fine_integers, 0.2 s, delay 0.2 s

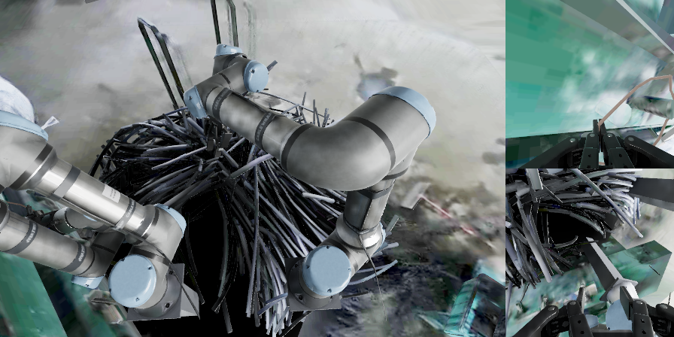R 391 52 423, -53 22 -82, -77 -54 35, 50. L 163 647 322, -11 91 -40, 86 29 42, 4. Camera -129 -45 1164, 52 -3 -86, -5 -100 1
39139,5247,42345,25299,-14648,-9179,4981,16291,64674,32150,-10310,-19434,-11846,441

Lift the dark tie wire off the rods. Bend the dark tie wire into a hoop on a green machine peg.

39144,5231,42353,25292,-14647,-9181,4984,15703,65627,30833,-10415,-19198,-11921,38
